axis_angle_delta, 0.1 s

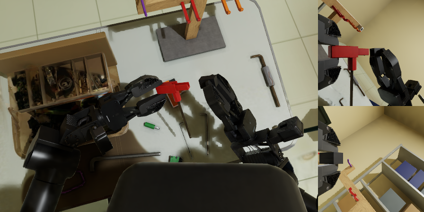R 312 -144 227, 83 40 39, 56 -59 -58, 22. L 342 -21 172, 24 -97 -5, -74 -15 -65, 24. Camera 156 24 780, 23 -5 -97, -23 -97 0

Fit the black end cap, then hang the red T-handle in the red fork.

right position: -0.2 0.3 0.3; rotation: 0.35 -0.65 0.67 1.4; gripper: 0.0
left position: 0.0 0.0 0.0; rotation: -0.95 0.29 -0.10 0.1; gripper: 0.0
